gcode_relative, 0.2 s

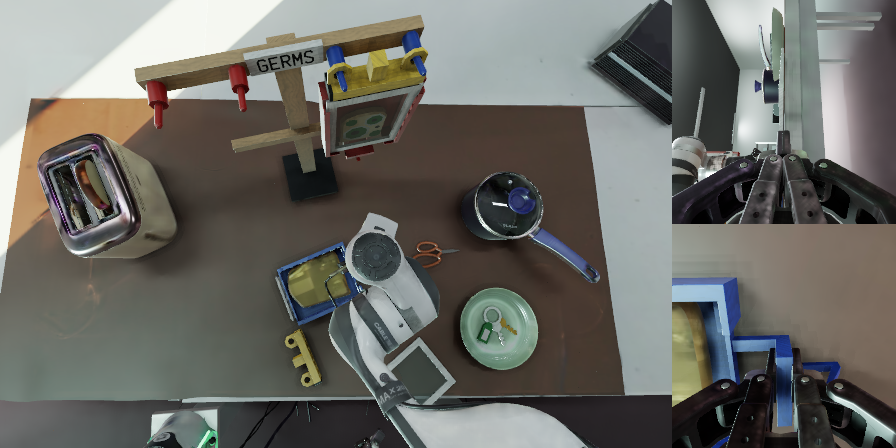R 490 -81 23, 1 -5 -100, 39 -92 5, 13. L 59 -120 -1, 80 -60 0, 0 -1 -100, 0. Camera 470 4 763, 15 -2 -99, 0 -100 2

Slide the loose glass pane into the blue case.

T1 G91 G1 X0.0 Y0.0 Z0.0 A0.0 B0.0 C0.0 S0.0
T2 G91 G1 X0.0 Y0.0 Z0.0 A0.0 B0.0 C0.0 S0.0
